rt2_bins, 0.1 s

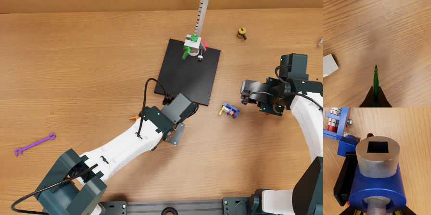R 331 -292 112, 29 0 -96, 92 -26 28, 28. L 245 17 81, 21 -10 -97, -41 -91 1, 4. Camera 34 43 928, 32 -1 -95, -3 -100 0

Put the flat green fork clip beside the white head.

0 128 128 128 128 128 128 255 129 128 123 128 128 128 255
